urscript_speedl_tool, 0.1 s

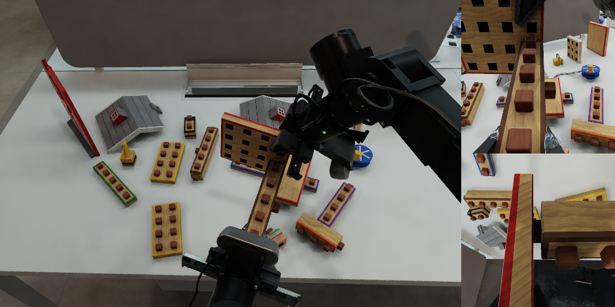R 63 438 388, -53 80 30, -35 12 -93, 16. L 19 495 243, 31 12 94, 94 11 -33, 31. Camera 701, -3 77 64, 100 3 0

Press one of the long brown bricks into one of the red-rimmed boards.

speedl(in_tool([0.000, 0.004, 0.002, -0.03, -0.01, 0.00]), a=5) # right
rq_move(255) # right
speedl(in_tool([0.004, 0.003, 0.013, 0.00, 0.00, 0.00]), a=5) # left
rq_move(255) # left
